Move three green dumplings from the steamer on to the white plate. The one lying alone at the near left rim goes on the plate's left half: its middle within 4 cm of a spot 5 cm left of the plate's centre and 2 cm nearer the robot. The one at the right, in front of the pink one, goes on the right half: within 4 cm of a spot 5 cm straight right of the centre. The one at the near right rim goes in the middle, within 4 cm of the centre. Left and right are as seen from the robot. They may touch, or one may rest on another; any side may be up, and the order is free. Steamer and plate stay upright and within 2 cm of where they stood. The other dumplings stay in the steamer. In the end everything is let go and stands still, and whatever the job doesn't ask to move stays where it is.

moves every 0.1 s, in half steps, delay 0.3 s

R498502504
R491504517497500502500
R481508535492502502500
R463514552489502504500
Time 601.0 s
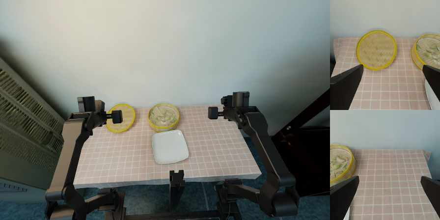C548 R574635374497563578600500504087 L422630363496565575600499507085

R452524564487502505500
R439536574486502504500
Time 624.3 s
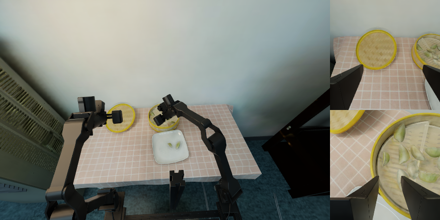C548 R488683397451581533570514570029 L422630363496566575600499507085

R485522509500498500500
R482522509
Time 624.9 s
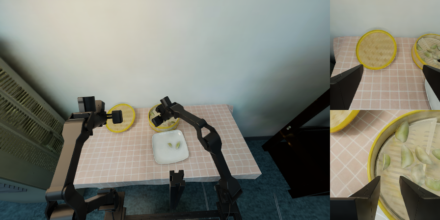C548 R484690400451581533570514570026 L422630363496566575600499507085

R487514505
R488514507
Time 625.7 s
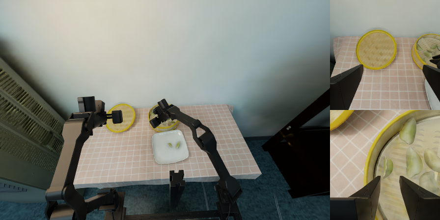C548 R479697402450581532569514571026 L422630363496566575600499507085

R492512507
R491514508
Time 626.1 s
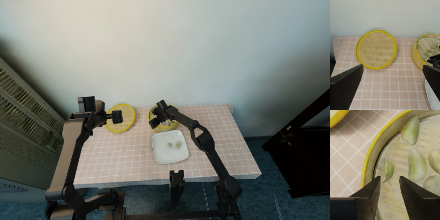C548 R477700404450581532569514571026 L422630363496566575600499507085

R486516508
R487516510
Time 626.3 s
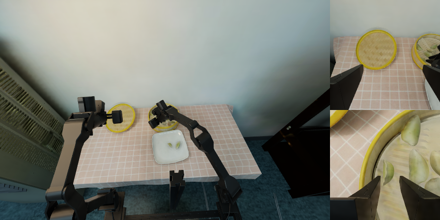C548 R477701404450581532569514571026 L422630363496566575600499507085

R492514507
R493508504
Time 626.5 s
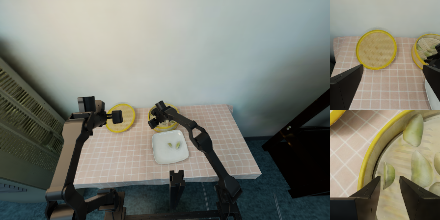C548 R475703405450580532569514571026 L422630363496566575600499507085

R497504502502500499495
R498502501502498499495
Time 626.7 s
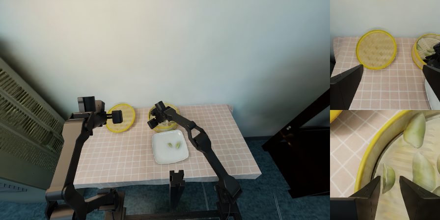C548 R474705406450581532569514571026 L422630363496566575600499507085

R498498501501498502492
R498500501501500502492
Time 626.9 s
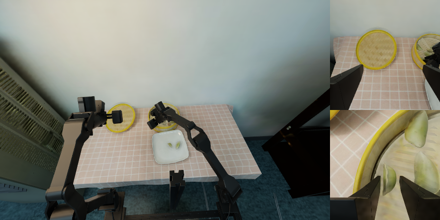C548 R474706406450581532569514571024 L422630363496566575600499507085

R501500502500500500492
R500500500500500500493
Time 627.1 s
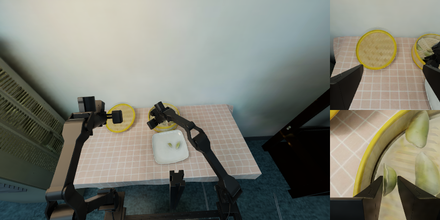C548 R473706406450581532569514571019 L422630363496566575600499507085

R498498501500500500495
R500500500500500500495
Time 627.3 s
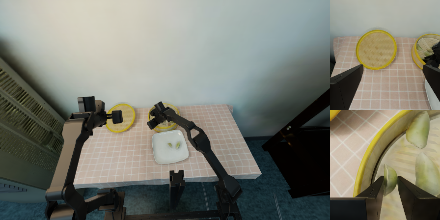C548 R473706406450580532569514571016 L422630363496566575600499507085

R502480499501500502506
R505460501504500502500
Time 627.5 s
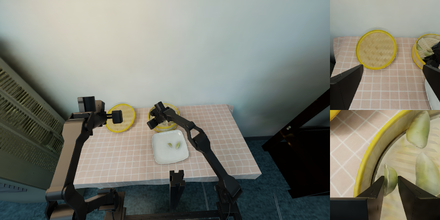C548 R473706406450580532569514571016 L422630363496566575600499507085

R507436500505500504500
R509420499507500508500
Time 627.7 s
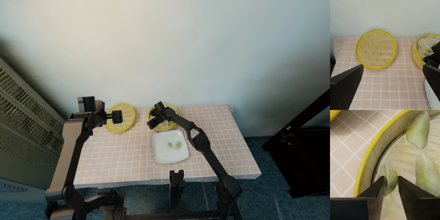C548 R473706406450580532569514571016 L422630363496566575600499507085

R515424475501500502500
R518436452495500496500
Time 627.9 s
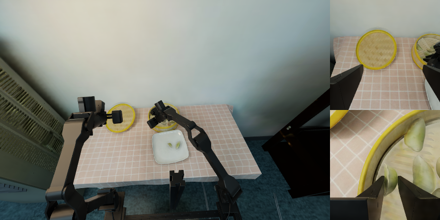C548 R474701406449579533569514571016 L422630363496566575600499507085

R515456451494500494500
R509470460
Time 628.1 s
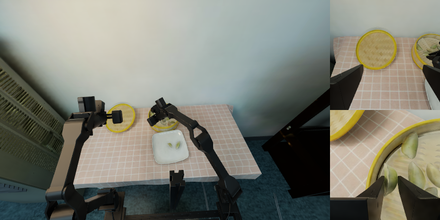C548 R475693406448578535569514572016 L422630363496566575600499507085

R507486480
R504494495
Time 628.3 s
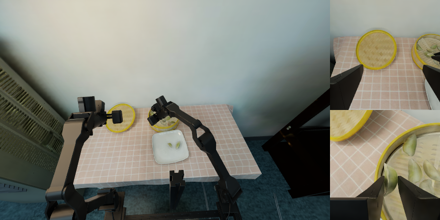C548 R476686400449580533568514572016 L422630363496566575600499507085

hold
hold
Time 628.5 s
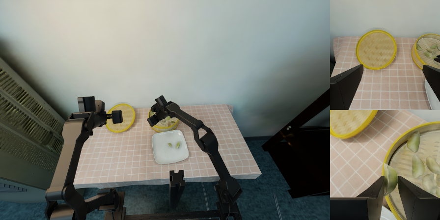C548 R477685397450580532568514572016 L422630363496566575600499507085

hold
hold
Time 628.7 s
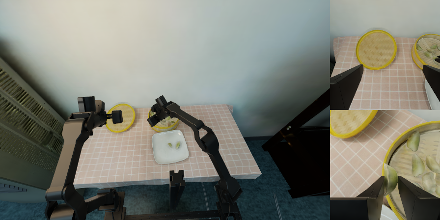C548 R477684397450580533568514572016 L422630363496566575600499507085

R498502497499500498500
R499506491
R495512480
R496520470
R495524461
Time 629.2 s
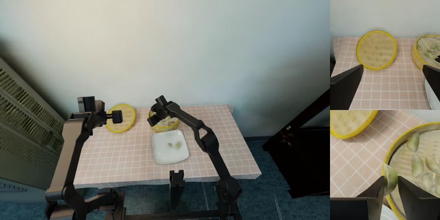C548 R477684397450580533568514572016 L422630363496566575600499507085

R496528451498500501500
R500534442
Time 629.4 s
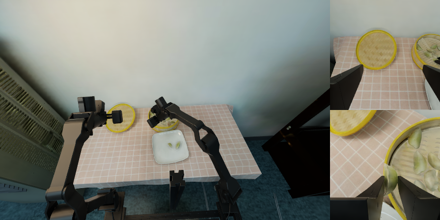C548 R477686395451581533569513571016 L422630363496566575600499507085

R505538434
R510540431
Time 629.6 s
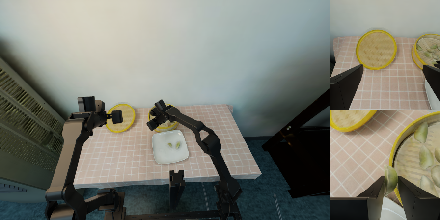C548 R477688390450581532569514572016 L422630363496566575600499507085

R513542425
R520542425
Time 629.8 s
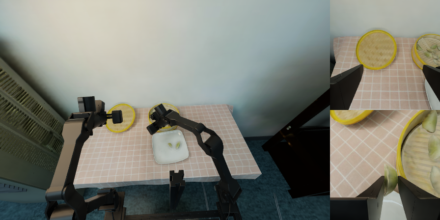C548 R477693382450581532569514571016 L422630363496566575600499507085

R525540425
R530536429
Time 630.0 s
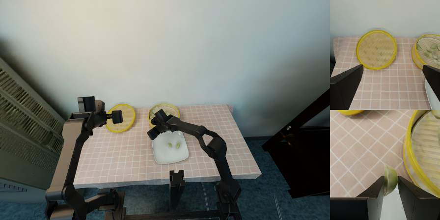C548 R479696375450581532569514571016 L422630363496566575600499507085

R530534433497500499500
R531530442
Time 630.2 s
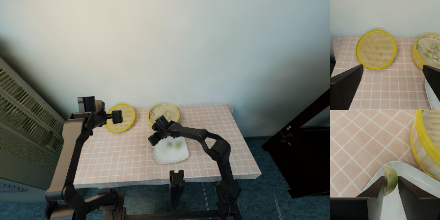C548 R480699369450581532568514572016 L422630363496566575600499507085

R525522452
R521516464
